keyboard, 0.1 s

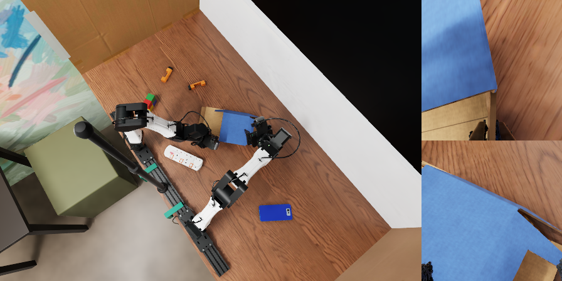R 221 1195 443, -29 58 76, 93 0 36, 74. L 36 1284 426, 73 67 14, -34 53 -77, 2. Camera 1349, 1 95 31, 100 -1 0

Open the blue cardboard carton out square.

R> x1 L> d1 r1 w4 k4 j1 x2
